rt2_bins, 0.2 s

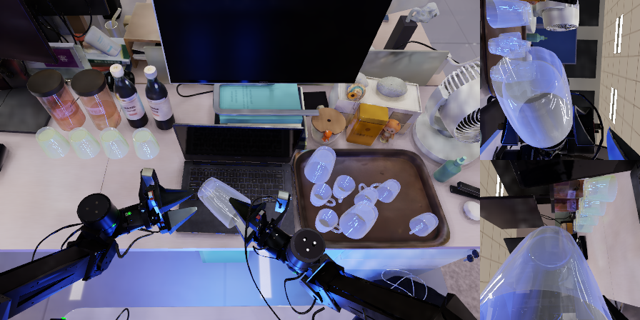R 262 -35 179, 64 76 -5, -4 -3 -100, 74. L 274 62 191, 31 -95 -2, 3 -1 100, 85. Camera -4 -29 847, 51 -3 -86, -1 -100 2

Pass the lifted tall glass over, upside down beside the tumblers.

0 128 128 128 129 127 128 158 128 128 128 128 128 128 6
